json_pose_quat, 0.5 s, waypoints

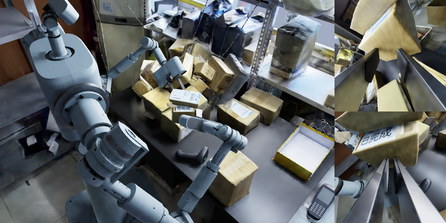R 407 -159 284, 10 82 -57, 85 -37 -38, 8. L 480 0 286, 2 -90 -45, -71 31 -64, 36. Camera -76 -810 1089, 37 63 -68, 86 -50 0
{"right": {"position": [0.407, -0.159, 0.284], "rotation": [0.382, -0.785, -0.410, -0.265], "gripper": 0.008}, "left": {"position": [0.480, 0.000, 0.286], "rotation": [0.195, 0.328, -0.784, 0.489], "gripper": 0.036}}

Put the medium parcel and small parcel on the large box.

{"right": {"position": [0.436, -0.311, 0.280], "rotation": [0.393, -0.768, -0.440, -0.248], "gripper": 0.007}, "left": {"position": [0.492, -0.147, 0.284], "rotation": [0.176, 0.361, -0.769, 0.497], "gripper": 0.035}}
